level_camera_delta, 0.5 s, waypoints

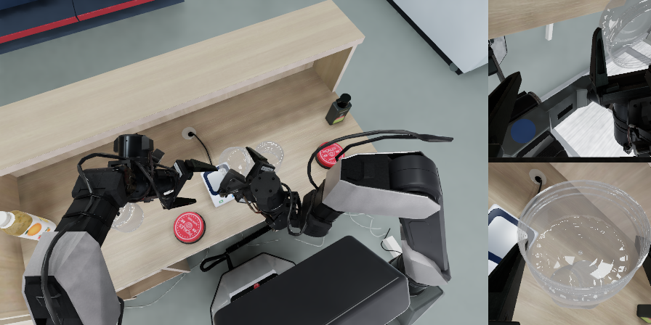R -12 611 268, -49 39 78, 52 -59 62, 86. L -105 602 211, 70 68 24, 52 -71 48, 106. Camera 846, 0 91 41, 100 0 0

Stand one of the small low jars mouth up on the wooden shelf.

R485444645478519542459 L348547491524500566501
